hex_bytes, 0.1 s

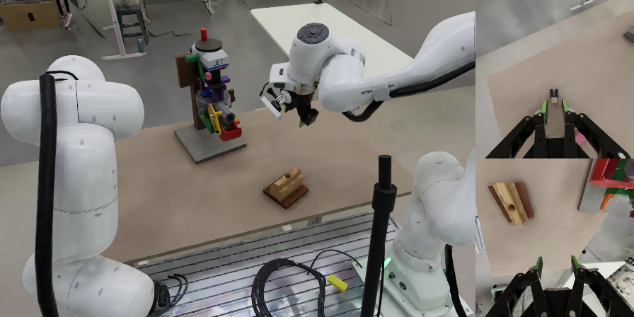R 180 618 895, 2 93 38, -59 -29 75, 67. L -511 802 926, 8 87 49, 99 0 -16, 35. Camera 834, 0 66 75, 100 0 0

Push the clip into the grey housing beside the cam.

8008008008008008003BC80480481C800800800983
